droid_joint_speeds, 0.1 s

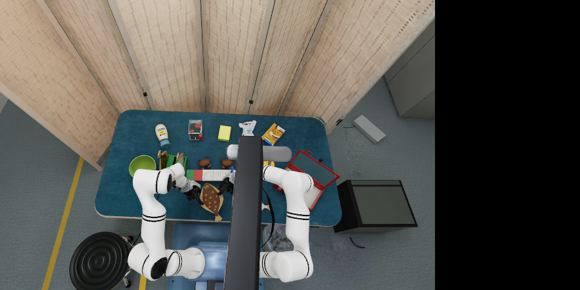R joints 96 -70 14 -79 -51 -42 81, 303 14 169, -51 81 -29, 46 -3 -89, 5, tips -29 90 130, -33 110 128, -30 80 72, -46 84 67, -64 89 60. L joints -111 -66 33 -94 149 27 -173, 264 88 148, -57 -78 -27, 46 -2 -89, 22, tips 34 82 133, 39 120 131, 32 81 71, 49 85 65, 66 90 57. Camera 4 31 1297, 45 -1 -89, 2 -100 2

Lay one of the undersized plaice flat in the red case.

[0.00, 0.00, 0.00, 0.00, 0.00, 0.00, 0.00, 1.00, 0.000, 0.000, 0.000, 0.000, 0.000, 0.000, 0.000, 0.000, 0.000, 0.000, 0.000, 0.000, 0.000, 0.000, 0.000, 0.02, 0.02, 0.03, 0.04, 0.02, 0.03, 0.00, 0.69, 0.000, 0.000, 0.000, 0.001, 0.010, 0.004, 0.000, 0.000, 0.000, 0.000, 0.000, 0.000, 0.000, 0.000, 0.000]
